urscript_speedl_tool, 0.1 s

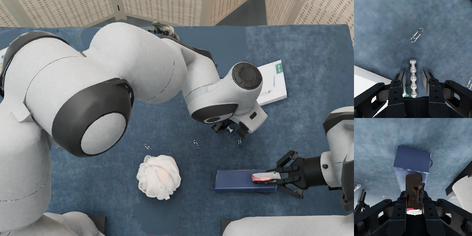R 265 945 158, -71 70 -1, 1 0 -100, 16. L 152 992 332, 0 100 0, -71 0 -70, 30. Camera 1017, 0 94 33, 100 0 0

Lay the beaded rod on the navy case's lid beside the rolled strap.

speedl(in_tool([0.000, 0.000, 0.000, 0.00, 0.00, 0.00]), a=5) # right
rq_move(254) # right
speedl(in_tool([0.000, 0.008, -0.017, -0.03, 0.04, 0.00]), a=5) # left
rq_move(166) # left
